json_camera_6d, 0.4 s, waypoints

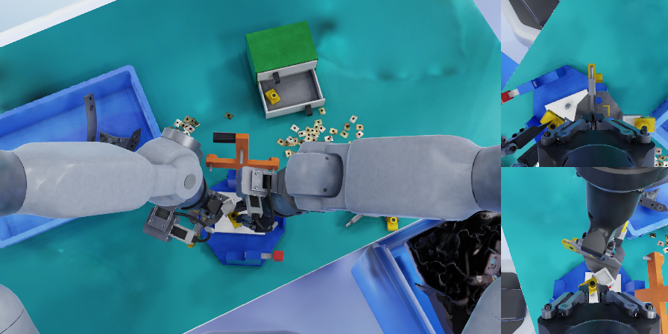R -25 87 1140, -42 24 88, -1 -97 26, 12. L -80 79 1174, 13 24 96, -90 -37 21, 4. Camera 1254, 0 -29 -96
{"right": {"position": [-0.025, 0.087, 1.140], "rotation": [-0.908, -0.100, -0.407, -0.008, -0.967, 0.256], "gripper": 0.012}, "left": {"position": [-0.080, 0.079, 1.174], "rotation": [-0.407, 0.896, -0.175, -0.905, -0.370, 0.212], "gripper": 0.004}}

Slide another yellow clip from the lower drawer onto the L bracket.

{"right": {"position": [-0.030, 0.079, 1.142], "rotation": [-0.908, -0.102, -0.408, -0.008, -0.966, 0.258], "gripper": 0.000}, "left": {"position": [-0.079, 0.080, 1.174], "rotation": [-0.408, 0.896, -0.176, -0.904, -0.370, 0.213], "gripper": 0.000}}
